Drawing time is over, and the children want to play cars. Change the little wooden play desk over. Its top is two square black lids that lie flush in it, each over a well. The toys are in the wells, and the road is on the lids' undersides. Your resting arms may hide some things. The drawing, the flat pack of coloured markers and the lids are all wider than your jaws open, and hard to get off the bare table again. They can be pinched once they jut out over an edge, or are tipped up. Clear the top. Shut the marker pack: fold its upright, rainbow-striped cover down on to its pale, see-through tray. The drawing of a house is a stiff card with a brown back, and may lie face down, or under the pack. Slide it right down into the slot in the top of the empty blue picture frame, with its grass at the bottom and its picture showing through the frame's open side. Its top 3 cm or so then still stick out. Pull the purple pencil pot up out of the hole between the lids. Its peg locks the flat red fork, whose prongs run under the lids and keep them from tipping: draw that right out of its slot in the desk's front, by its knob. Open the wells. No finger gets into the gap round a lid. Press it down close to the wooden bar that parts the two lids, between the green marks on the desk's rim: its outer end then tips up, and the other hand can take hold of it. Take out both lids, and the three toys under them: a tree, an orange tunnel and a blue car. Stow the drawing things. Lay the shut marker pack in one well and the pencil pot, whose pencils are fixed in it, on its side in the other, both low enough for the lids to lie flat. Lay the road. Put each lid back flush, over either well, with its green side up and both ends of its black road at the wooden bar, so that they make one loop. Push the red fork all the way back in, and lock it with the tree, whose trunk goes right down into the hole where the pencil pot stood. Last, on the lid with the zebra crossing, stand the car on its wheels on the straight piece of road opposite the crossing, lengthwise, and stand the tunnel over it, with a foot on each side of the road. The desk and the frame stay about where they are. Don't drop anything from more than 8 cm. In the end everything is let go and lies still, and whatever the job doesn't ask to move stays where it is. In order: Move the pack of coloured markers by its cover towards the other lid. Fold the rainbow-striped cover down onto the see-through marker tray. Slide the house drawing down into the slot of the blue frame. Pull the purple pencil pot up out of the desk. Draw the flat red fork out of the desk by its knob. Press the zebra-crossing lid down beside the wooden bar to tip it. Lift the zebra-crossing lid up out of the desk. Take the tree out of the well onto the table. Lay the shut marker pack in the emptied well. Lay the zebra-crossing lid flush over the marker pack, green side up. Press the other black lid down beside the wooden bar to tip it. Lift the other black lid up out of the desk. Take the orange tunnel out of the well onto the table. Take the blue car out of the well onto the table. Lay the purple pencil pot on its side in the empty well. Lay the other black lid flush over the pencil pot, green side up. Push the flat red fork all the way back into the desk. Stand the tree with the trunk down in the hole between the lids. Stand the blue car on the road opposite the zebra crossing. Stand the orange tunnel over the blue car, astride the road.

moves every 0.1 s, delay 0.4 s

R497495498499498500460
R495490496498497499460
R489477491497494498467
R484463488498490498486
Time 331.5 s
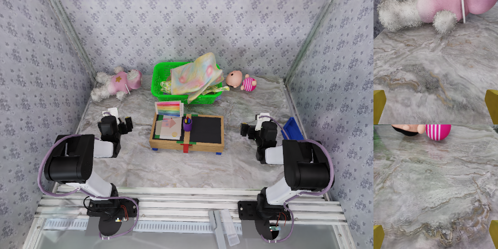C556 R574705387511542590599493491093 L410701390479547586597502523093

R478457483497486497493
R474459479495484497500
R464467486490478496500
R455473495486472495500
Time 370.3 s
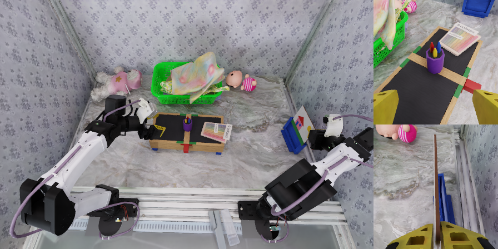C556 R615672355500553585600498502003 L469664360578551537544497410069

R497497502502498501498
R498499501
hold
hold
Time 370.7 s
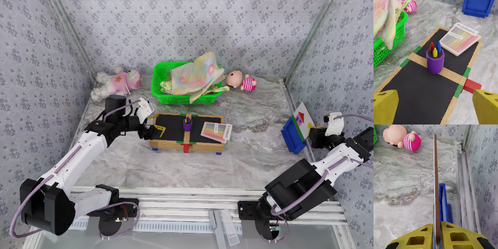C556 R615669357497547588600495506003 L469664360578551537544497410069

hold
hold
R503502500
R505504500
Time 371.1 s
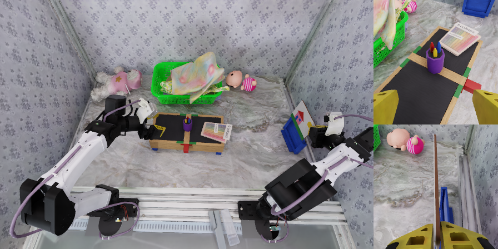C556 R614669357495546589600496507003 L469664360578551537544497410069

R508505501
R509504501
R510502501
R510500501
R510499501502501498498
R511498502
R508497502
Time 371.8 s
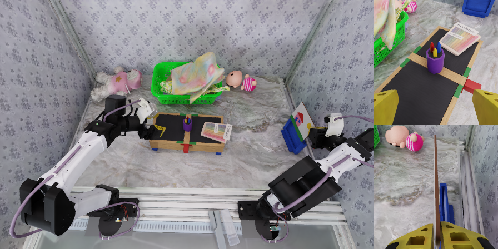C556 R616671357494547588600498507003 L469664360578551537544497410069

R505497502
R504495501
R503495501
R503496500
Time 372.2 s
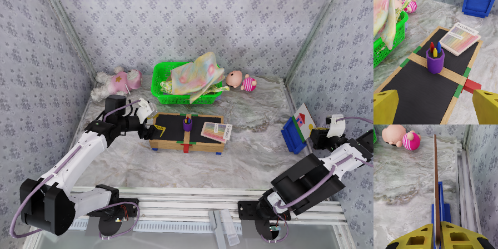C556 R618673358495547588600498506003 L469664360578551537544497410069

R503496500
R503496501
R502496501
R501497501
R501497501
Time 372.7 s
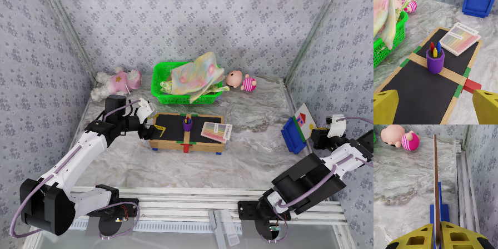C556 R619673358496547588600498506003 L469664360578551537544497410069

R501497501
R501497501
R501498500
hold
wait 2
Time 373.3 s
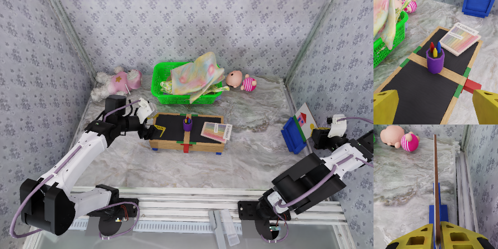C556 R619672358496546589600497506003 L469664360578551537544497410069

R500501500
R499503501499500500498
R499506502
R499509502497500500498
R500509502
R499512502496500500498
R498513502496500500498
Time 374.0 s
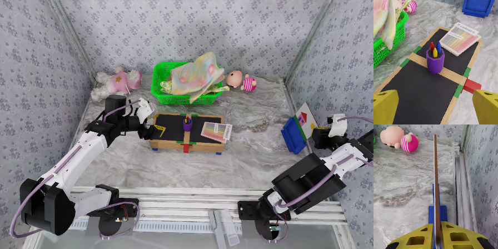C556 R619672358496546589600496506003 L469664360578551537544497410069

R498512502496500499498
R499513502496501499498
R499514501496501499498
R499514500495501500498
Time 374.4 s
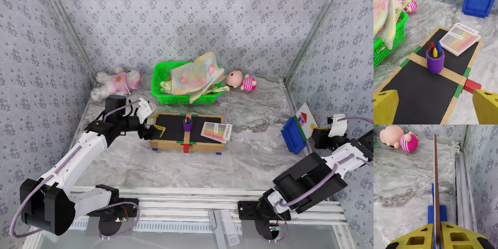C556 R620673358496546589600497507003 L469664360578551537544497410069

R499515499495501500498
R498515499495501501498
R498513499495501500498
R498513499495502500498
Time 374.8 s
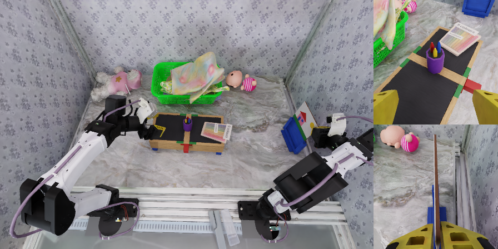C556 R620673359495546589600495508003 L469664360578551537544497410069

R498512498496502501498
R499510498497501501498
R500507497
R500507497498502501498
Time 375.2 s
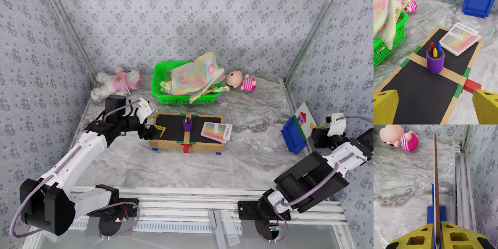C556 R620674359495547588600495508003 L469664360578551537544497410069

R500507497498502501498
R500506497497502501498
R499505497497501502498
R499505497497501502498
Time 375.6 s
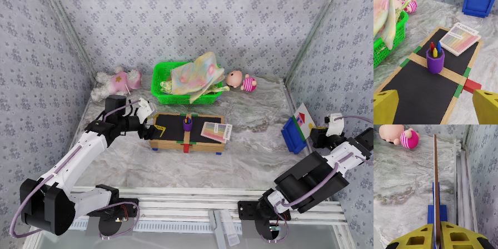C556 R619675360495547588600495508003 L469664360578551537544497410069

R499505497497502502498
R500502497497502502498
R500499496497502502498
R502493496498502501498
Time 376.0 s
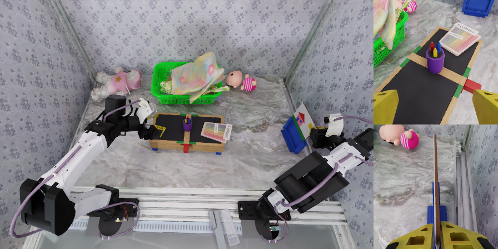C556 R619675360495547588599494508003 L469664360578551537544497410069

R503488495498502501498
R504487495498502501498
R503487496
R503489497
R503492497
R503492498
R503492498
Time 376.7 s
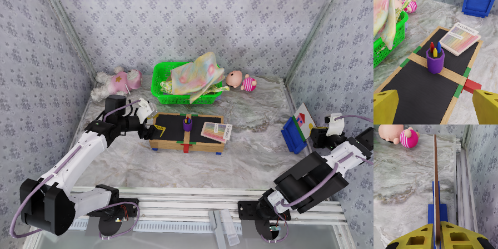C556 R619674359496549587600496507003 L469664360578551537544497410069

R503492498
R503492498
R503492498
R502492500
R501491502
R501491503503498499498
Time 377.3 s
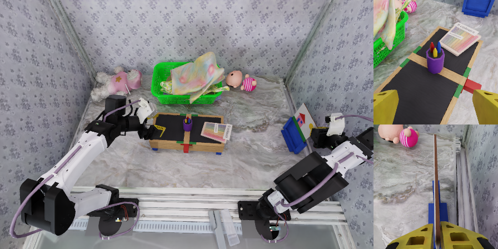C556 R619674359496550587600496507003 L469664360578551537544497410069

R501491503503498499498
R501492504503498499498
R500494504503498499498
R499497503503498500498
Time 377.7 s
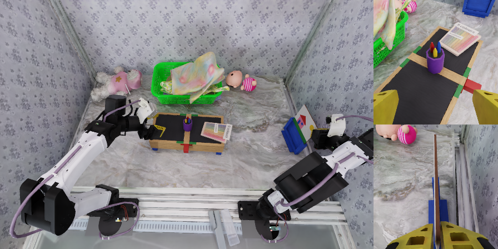C556 R620674358497551586600498505003 L469664360578551537544497410069

R499497503503499500498
R499497503503499500498
R499497503
R499498502
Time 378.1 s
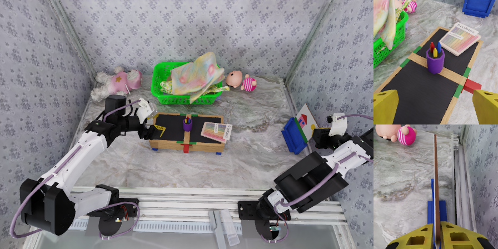C556 R620673358497551586600497505003 L469664360578551537544497410069

hold
hold
R499502500
R499502499
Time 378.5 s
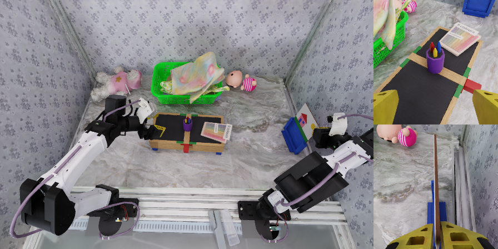C556 R620673358497550587600496506003 L469664360578551537544497410069

R498503499
R498503499
R498503499
hold
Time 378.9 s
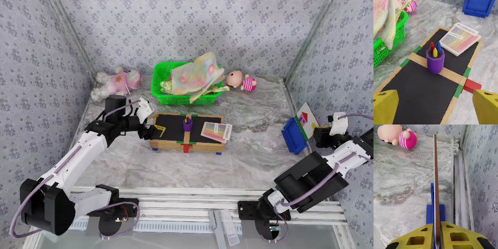C556 R621672358497549587600495507003 L469664360578551537544497410069

hold
hold
hold
R499501499
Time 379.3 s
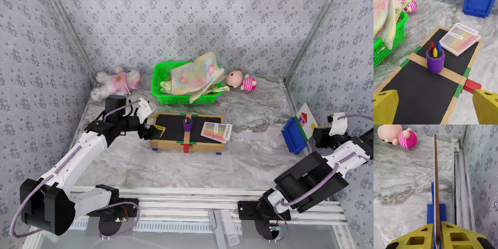C556 R620672358496549587600496506003 L469664360578551537544497410069

hold
R499501499
R499500499
R499500499
hold
R500500500
R500502500
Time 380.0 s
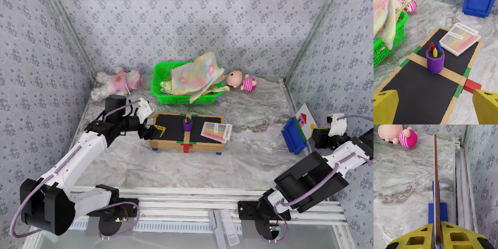C556 R620673358496549587600497506003 L469664360578551537544497410069

R500504500
R501505500
R501505499
R501506499
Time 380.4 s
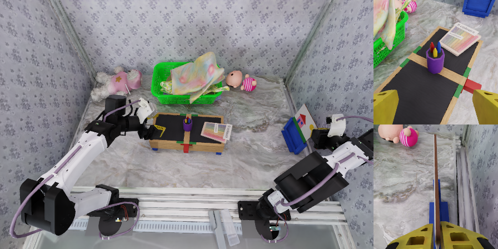C556 R620674358496549587600498506003 L469664360578551537544497410069

R501505499
R500505499
R501505498
R501505498
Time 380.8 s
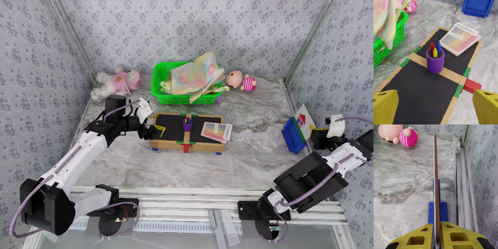C556 R620675358496548588600496507003 L469664360578551537544497410069

R500504498
R500504499
R500504499
R501504498
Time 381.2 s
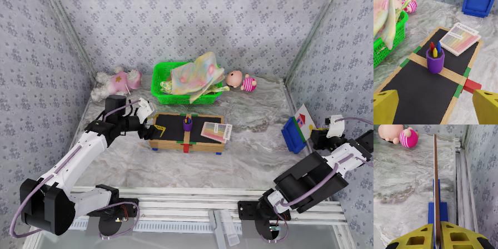C556 R620675358496548588600496507003 L469664360578551537544497410069

R501504498
R500504498
R500504499
R500504499
R501504499
R501504498
R501503498
R500503499
R500503499
R500503499
R500502499
R500502499
R500502499
R500502499
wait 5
R501501499
hold
R501501498
R502500498
R502500498
R502496500
R501492503505497498498
R501491504506497498498
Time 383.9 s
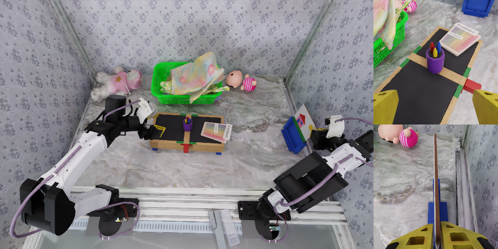C556 R620676358496549587600496506003 L469664360578551537544497410069

R501492505506497498498
R501493506507497498498
R502492506507496498498
R502491507508496497498
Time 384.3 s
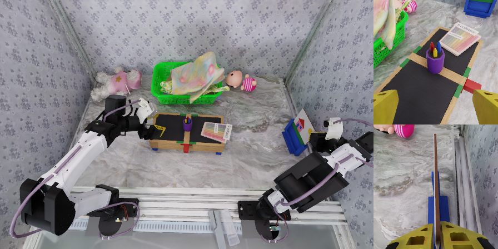C556 R620679356498554584600499504003 L469664360578551537544497410069

R502487508509496497498
R502486508509496497498
R502486508509496497498
R502485508509496497498
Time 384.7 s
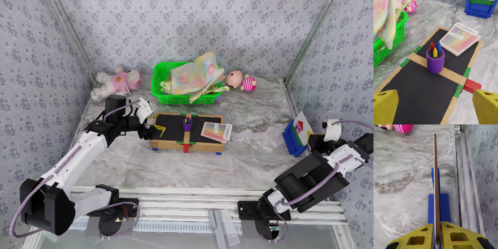C556 R619682356497555583600500503003 L469664360578551537544497410069

R502485508509496497498
R502485508509496497498
R502485508509496497498
R501485508508496496498
R501485508508496496498
R500486507507496497498
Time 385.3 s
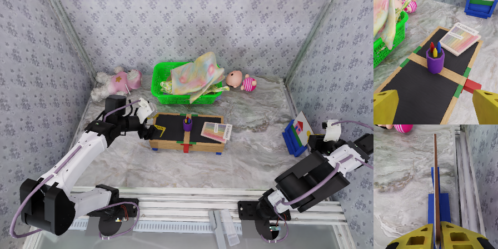C556 R620682355497555583600500503003 L469664360578551537544497410069

R499488505506497498498
R499491504504498499498
R499494503
R499496501
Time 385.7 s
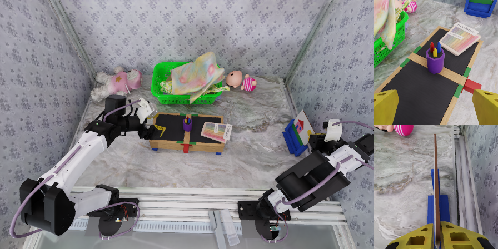C556 R620681356497553585600498504003 L469664360578551537544497410069

R499497501
R499498500
R499498500
hold
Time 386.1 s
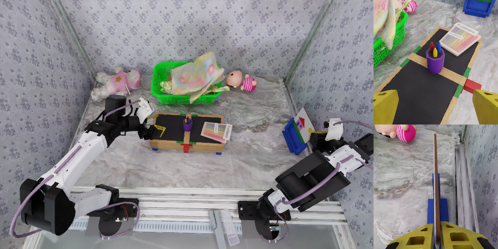C556 R620679357496549587600496506003 L469664360578551537544497410069

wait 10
R499501500
R499504500
R498509501
R498514501
R498521502
R497527501
R497532501
R498532501
R498529501497500502498
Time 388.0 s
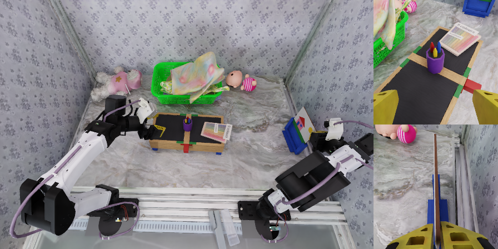C556 R620679357496548588600496506003 L469664360578551537544497410069

R498529501497500502498
R498529501497500502498
R497530500497500502498
R497530500496500503498
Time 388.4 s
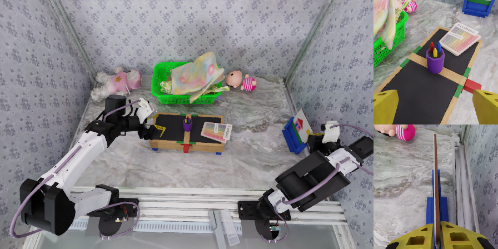C556 R620683357497547588600494506003 L469664360578551537544497410069

R497527500496500503498
R497527500496501502498
R496528499496501502498
R496527499496501502498
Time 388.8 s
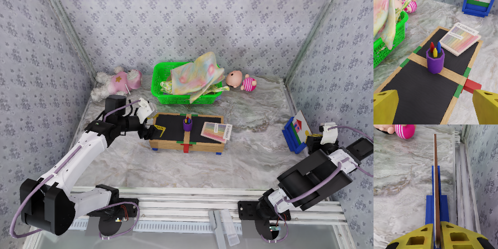C556 R620686358497547588600494507003 L469664360578551537544497410069

R497525499496501503498
R497523498496501503498
R497523498496501503498
R497523498496501503498
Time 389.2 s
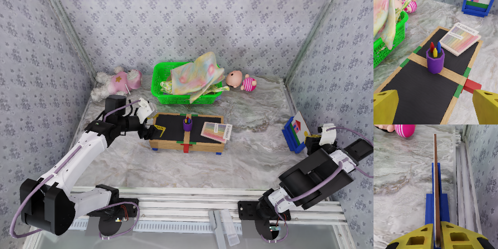C556 R620688358497546589599493507003 L469664360578551537544497410069

R497522498496501503498
R497522498495501503498
R496522497495501503498
R496522497495501503498
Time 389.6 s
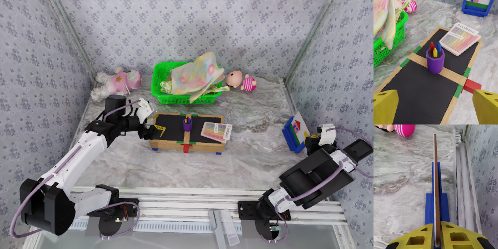C556 R620688358497546589599493507003 L469664360578551537544497410069

R496522496494501504498
R496522496494501504498
R496522496494501504498
R496522496493502504498
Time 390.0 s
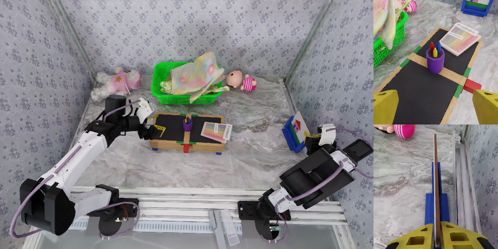C556 R621688359497545589599493507003 L469664360578551537544497410069

R496522495493502504498
R496522495493502504498
R497520496493502503498
R497518496493502503498
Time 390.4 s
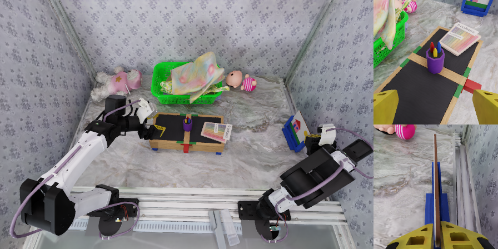C556 R621688359497544590599492508003 L469664360578551537544497410069

R498514498493502503498
R499510499493502503498
R500507500493502503498
R501503500493502503498
R501503500494502504498
R501503499495502504498
R501503498496502503498
R501503498496502503498
R501504498496502503498
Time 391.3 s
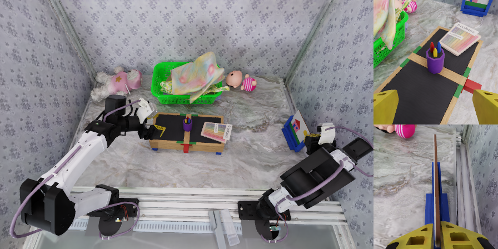C556 R621688360496546589599493508003 L469664360578551537544497410070

R501505498496502503498
R501508498496502502498
R500510498496501502498
R500512498497501502498
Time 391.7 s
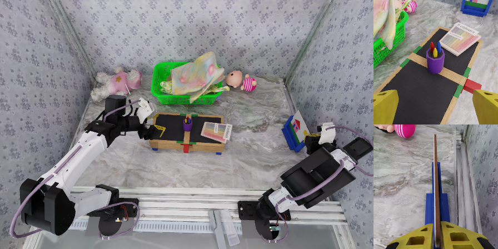C556 R621688360496546589599493508003 L469664360578551537544497410070

R500513498497501501498
R500513498
R500514497
R499514497
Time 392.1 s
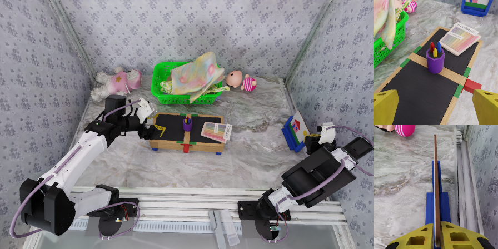C556 R621689360496547588600495508003 L469664360578551537544497410070

R499514497
R499512497
R499511497
R499510498
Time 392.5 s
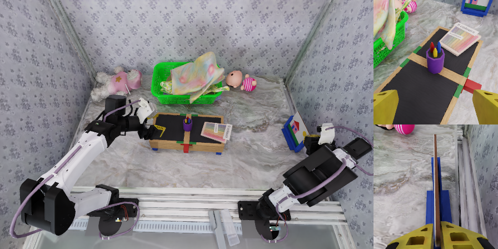C556 R621691360495548588600496508003 L469664360578551537544497410070

R499510498
R500508498
R500506498
R500503499
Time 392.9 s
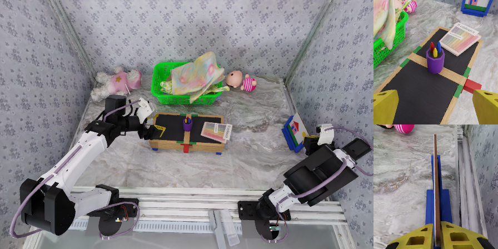C556 R621692360495548588600496508003 L469664360578551537544497410070

hold
hold
hold
R500501499500501500533 L506508505
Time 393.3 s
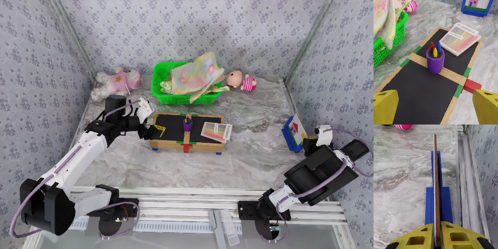C556 R620694359496549587600496507003 L469664360578551537544497410070

R500501499500501500533 L513516511
R501497498500500500521 L528533519
R503489499 L540548524
R504479494 L538544522502498500500
R505470489 L530531521505496498500
R501458491501499500500 L517507517507496497500
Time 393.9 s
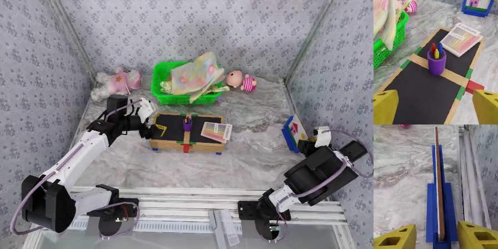C556 R620695359496550586600497506034 L471667362578551536544497410070

R495450495500498500500 L509496513507496497500
R474455511495495505500 L504494509505497498500
R458465522488494510500 L503497505503498498500
R439483530481495514500 L502500503
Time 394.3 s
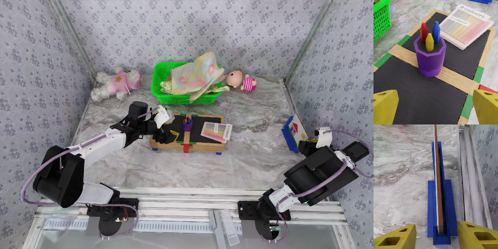C556 R620694357496552585600499506034 L482683365578554532542494409070

R434494529477499515500 L502501501
R434501522475503513500 L502503500
R437500519475506509500 L501504499
R439497514476509505500 L500504500
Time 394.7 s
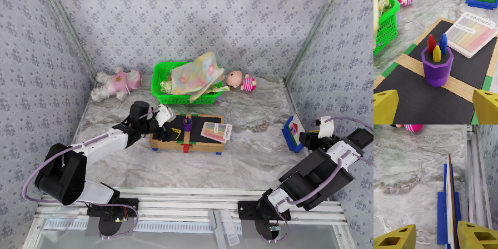C556 R613684362488557581599502513034 L483681368578551537544498410070

R438496511477510502500 L499502500
R438497504479512499500
R439496501481514497500
R440495495484515494500
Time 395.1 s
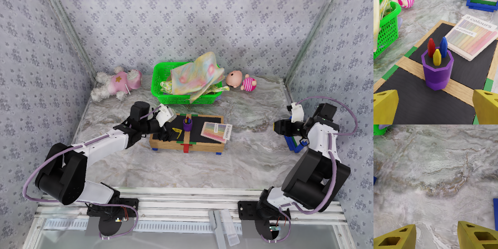C556 R588686372475573563597517519034 L484681368578550537544498410070

R441492492487515493500
R443489487491516491500
R445487484495517491500
R447484479499517491500
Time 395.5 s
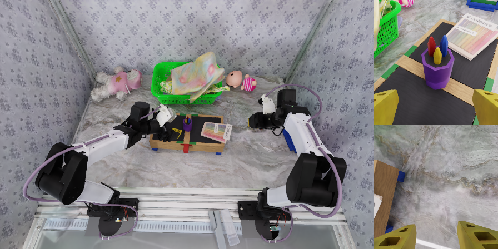C556 R562687374476585547597519516034 L484682368578550537544498410070

R449481476503517491500
R452478473507517492500
R454475471510516494500
R469477477510516496500
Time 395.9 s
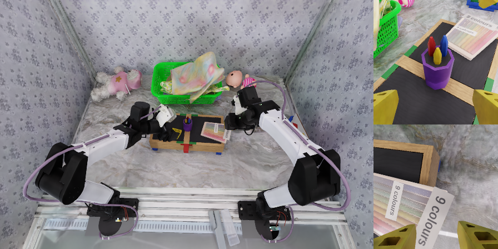C556 R537686369484591539599512511034 L484682368578550537544498410070

R481478484510515498500
R497483496507514498500
R505486504506511498500
R507487507504509499500
